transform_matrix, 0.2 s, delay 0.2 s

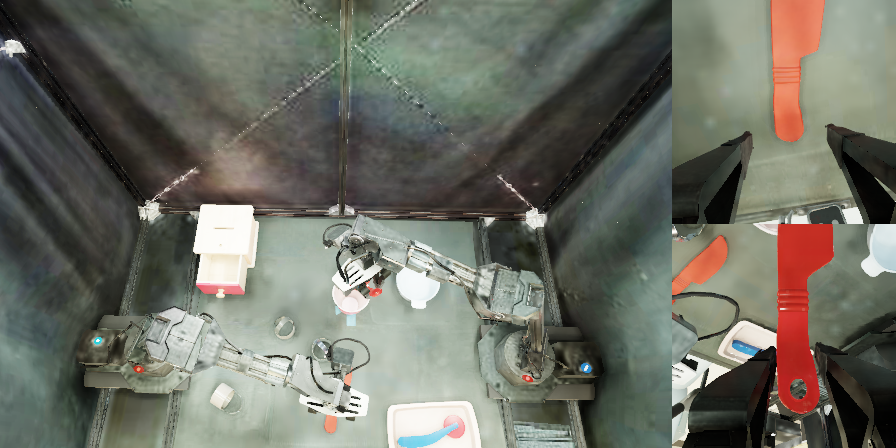R 101 -71 269, -21 -18 -96, 65 -76 0, 25. L -128 13 74, -3 1 -100, -17 -99 0, 49. Camera -220 5 1233, 45 1 -89, 2 -100 0
right matrix: 0.728 0.654 -0.207 0.101 0.629 -0.757 -0.177 -0.071 -0.272 -0.001 -0.962 0.269; gripper: 0.025
left matrix: 0.985 -0.172 -0.031 -0.128 -0.172 -0.985 0.008 0.013 -0.032 -0.002 -0.999 0.074; gripper: 0.049

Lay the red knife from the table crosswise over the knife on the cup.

right matrix: 0.728 0.654 -0.206 0.101 0.629 -0.757 -0.177 -0.071 -0.272 -0.001 -0.962 0.269; gripper: 0.017
left matrix: 0.983 -0.178 -0.037 -0.157 -0.178 -0.984 0.009 0.016 -0.038 -0.003 -0.999 0.027; gripper: 0.050
